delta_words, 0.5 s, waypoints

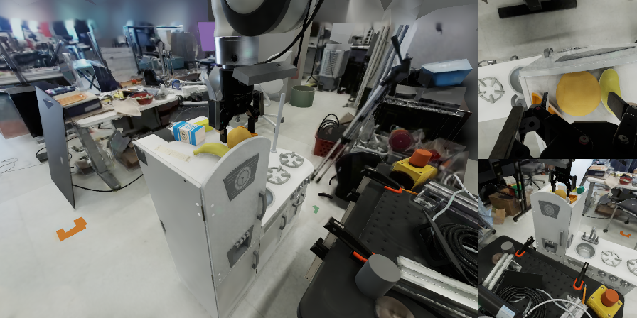R 1 235 440, 3 100 -5, -77 0 -64, 88. Camera 373, 1 57 82, 100 -1 0

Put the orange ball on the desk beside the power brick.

R right 2 down 3 near 2 tipaway 0 close 44
